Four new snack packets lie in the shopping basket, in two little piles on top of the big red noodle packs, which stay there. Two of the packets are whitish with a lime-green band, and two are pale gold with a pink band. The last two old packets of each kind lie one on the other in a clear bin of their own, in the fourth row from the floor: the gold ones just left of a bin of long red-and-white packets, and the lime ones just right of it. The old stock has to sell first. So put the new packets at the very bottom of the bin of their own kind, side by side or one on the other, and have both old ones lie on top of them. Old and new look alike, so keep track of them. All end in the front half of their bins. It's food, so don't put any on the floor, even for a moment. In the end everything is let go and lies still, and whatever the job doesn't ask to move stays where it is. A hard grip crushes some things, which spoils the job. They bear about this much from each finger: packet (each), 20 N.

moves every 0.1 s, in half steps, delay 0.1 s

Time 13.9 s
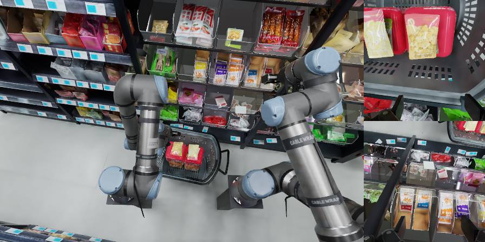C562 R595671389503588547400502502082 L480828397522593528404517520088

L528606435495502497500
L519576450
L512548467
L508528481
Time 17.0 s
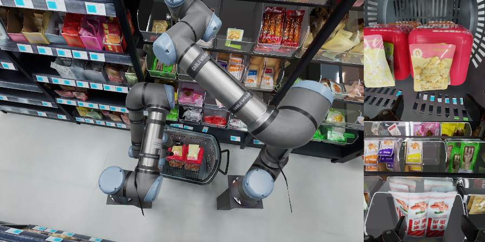C562 R498646447512580559401503516082 L484844388524594525404519521088

R290520503514502504500
R328518496511502504500
R378516494507502502500
R425512495
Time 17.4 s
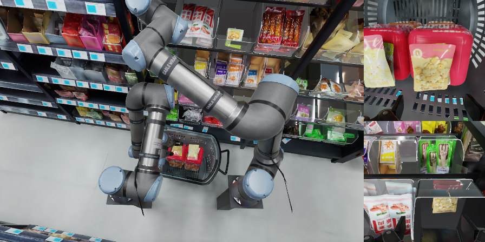C562 R473647448511576564401501517082 L484844387524594525404519521088

R460508498
R480506498
R490504500
R494504499
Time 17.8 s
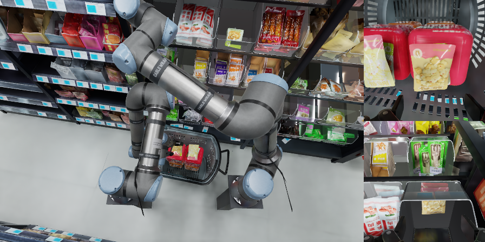C562 R467648447511576565401500517082 L484844387524594525404519521088

R497504500
hold
hold
hold
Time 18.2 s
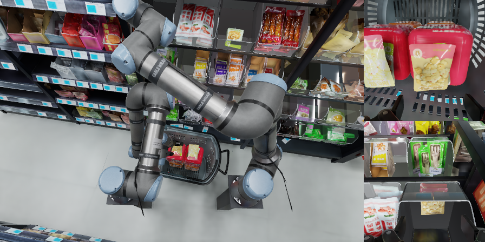C562 R466649447511576565401500517082 L484844387524594525404519521088

hold
R500510536
R502534616
R513558697
R520566716501498502500
R521554675
R517538619
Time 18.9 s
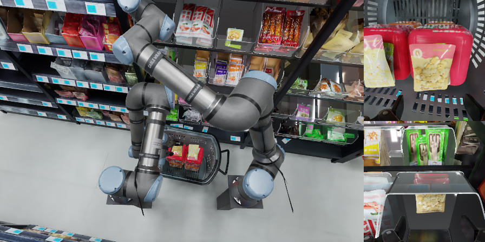C562 R466654465511576564401500517082 L484844387524594525404519521088

R512520567
R506510533
R502504516
R502500509
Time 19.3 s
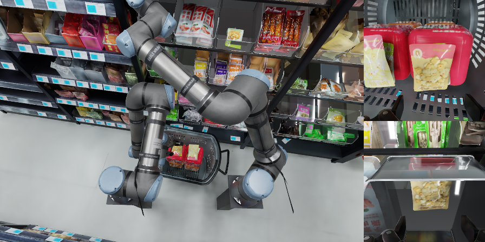C562 R468658476511575565401500516082 L484844387524594525404519521088

hold
hold
hold
hold
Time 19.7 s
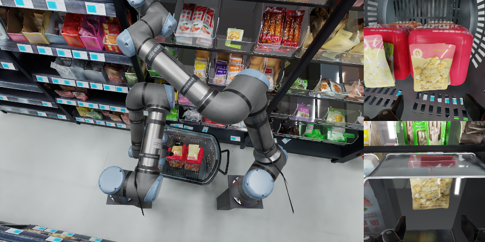C562 R468658477511575565401500516082 L484844387524594525404519521088

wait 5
R500512500 L502510499
R502522503 L503518498500500503500
R502532506 L506526498
R503538510 L508532497501502504500
